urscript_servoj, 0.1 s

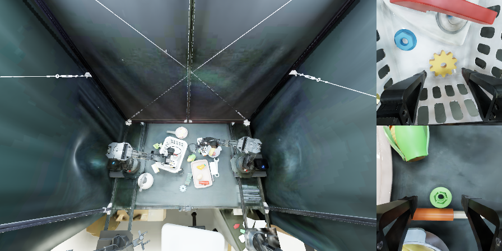R joints -23 11 25 9 44 -44, 127 -101 51, -4 19 -98, 96 28 1, 54. L joints 0 2 41 7 38 -80, 4 149 40, 6 -16 -99, -29 -95 14, 60. Camera -231 25 1269, 44 -2 -90, -1 -100 2
servoj([-0.4072, 0.1850, 0.4424, 0.1612, 0.7708, -0.7759]) # right
rq_move(25) # right
servoj([-0.0003, 0.0380, 0.7160, 0.1212, 0.6559, -1.3943]) # left
rq_move(2) # left

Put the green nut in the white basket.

servoj([-0.4180, 0.2119, 0.4473, 0.1578, 0.7655, -0.7776]) # right
rq_move(23) # right
servoj([-0.0062, 0.0347, 0.7154, 0.1200, 0.6591, -1.3926]) # left
rq_move(0) # left
